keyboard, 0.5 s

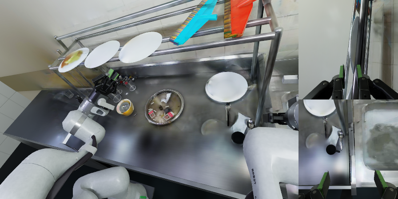R 256 557 278, 15 88 46, 95 0 -30, 88. L -341 370 585, 77 -31 56, 22 95 21, 26. Camera 959, -29 69 66, 92 39 0

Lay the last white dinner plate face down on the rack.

L> a1 w2
